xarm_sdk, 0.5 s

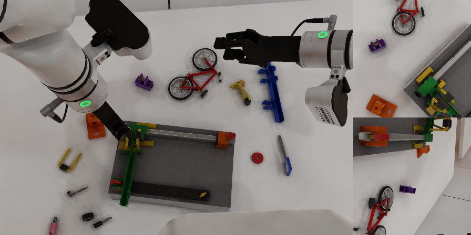R 478 -93 185, 42 77 -48, 4 51 86, 32. L 355 105 169, 8 -15 -99, -82 -57 2, 14. Camera 87 33 753, 42 -4 -91, -10 -100 0
right.set_servo_cartesian([478.0, -93.3, 184.5, 119.0, 10.3, 157.1])
right.set_gripper_position(439)
left.set_servo_cartesian([354.6, 104.9, 168.9, 178.9, -9.8, -55.3])
left.set_gripper_position(190)

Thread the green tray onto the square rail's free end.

right.set_servo_cartesian([477.3, -93.9, 183.7, 119.0, 10.1, 157.2])
right.set_gripper_position(446)
left.set_servo_cartesian([373.8, 111.4, 162.5, 178.2, -11.5, -76.0])
left.set_gripper_position(189)
